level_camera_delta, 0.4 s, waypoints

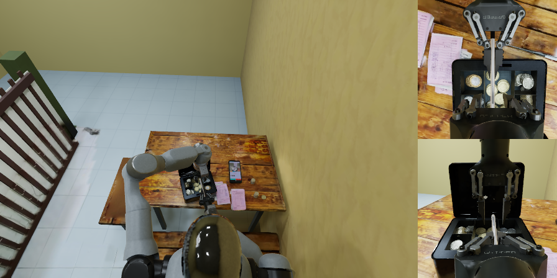R -10 1153 613, -25 29 92, 96 0 27, 7. L -21 1147 653, 0 100 0, -96 0 -26, 41. Camera 1252, 2 75 66, 100 -3 0

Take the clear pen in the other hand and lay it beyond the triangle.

R500501500500500500493 L502500500500500500459
